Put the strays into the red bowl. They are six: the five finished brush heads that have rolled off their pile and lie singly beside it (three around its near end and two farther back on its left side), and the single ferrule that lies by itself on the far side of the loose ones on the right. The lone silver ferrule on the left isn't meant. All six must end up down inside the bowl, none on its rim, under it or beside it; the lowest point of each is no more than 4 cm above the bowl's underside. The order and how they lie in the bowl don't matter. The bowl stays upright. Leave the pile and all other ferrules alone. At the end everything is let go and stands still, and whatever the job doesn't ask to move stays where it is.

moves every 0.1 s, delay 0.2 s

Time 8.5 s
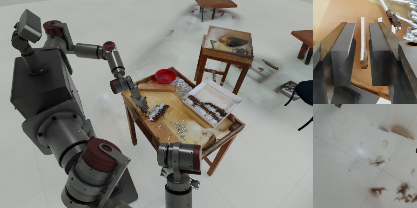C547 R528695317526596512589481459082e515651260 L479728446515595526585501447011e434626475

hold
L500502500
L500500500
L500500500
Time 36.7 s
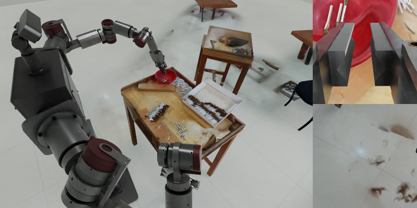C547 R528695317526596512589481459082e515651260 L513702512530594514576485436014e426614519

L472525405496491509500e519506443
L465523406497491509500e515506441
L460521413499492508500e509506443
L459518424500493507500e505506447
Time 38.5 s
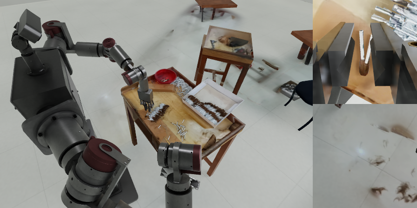C547 R528695317526596512589481459082e515651260 L485724446505599513591501460014e435621476

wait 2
L499501500
L498501500
L498501501
L498501501499501499500
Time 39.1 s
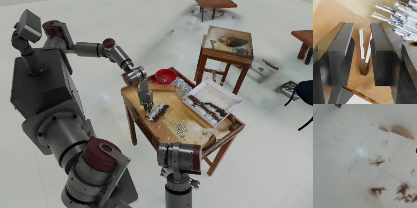C547 R528695317526596512589481459082e515651260 L484725446505599513591501459014e435621476

L498501502
L499501503
L499501502
L498501501
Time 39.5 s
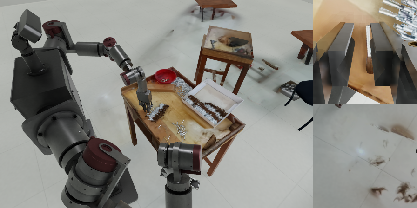C547 R528695317526596512589481459082e515651260 L483726446505599512591500458014e435621479

hold
L499501501
L499501501
L498501502
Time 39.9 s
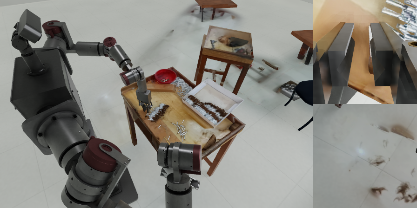C547 R528695317526596512589481459082e515651260 L482726446505599512591500458014e435621479

L498501502
L498501501
L498501501
L498501501
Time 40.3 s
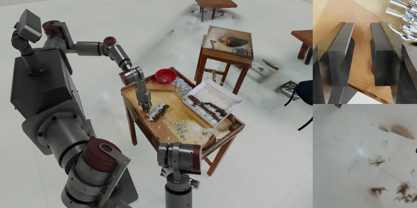C547 R528695317526596512589481459082e515651260 L482726446505599512591500458014e435621480

hold
L500501501
L500502501
L500502501
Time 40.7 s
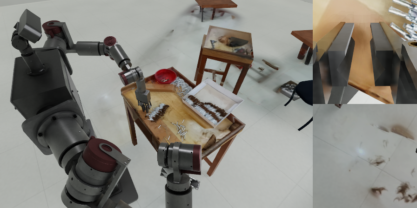C547 R528695317526596512589481459082e515651260 L481727447505599512591500458014e435621481

hold
L500502500
L500503500
L500502500
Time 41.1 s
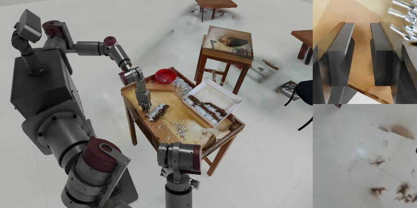C547 R528695317526596512589481459082e515651260 L481727447506599512591500458014e435621481

L499502500
L499502500
hold
L500502500
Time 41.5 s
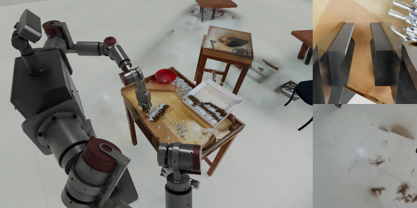C547 R528695317526596512589481459082e515651260 L481728447506599512591500458014e435622481

L500503500
L500503500
L500500500
L500500500
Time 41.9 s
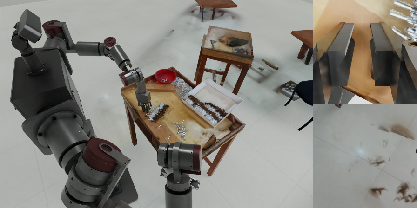C547 R528695317526596512589481459082e515651260 L482728447506599512591500459014e435622481

L500500500
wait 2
L498500501
L496501501
L494501502
L493500504
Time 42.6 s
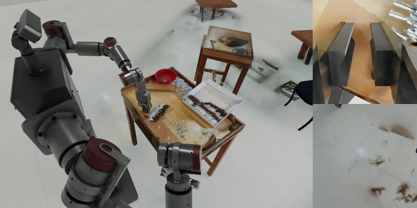C547 R528695317526596512589481459082e515651260 L481728447506599512591500458014e435622482

L494500504
L495500503
L497496502
L499491501
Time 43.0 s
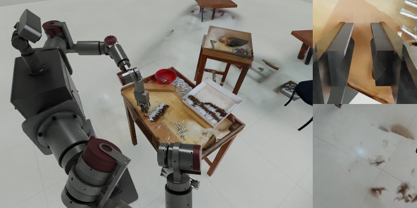C547 R528695317526596512589481459082e515651260 L479728448506599512591499458014e435621484

L506485498
L513480495
L509487495
L502496497
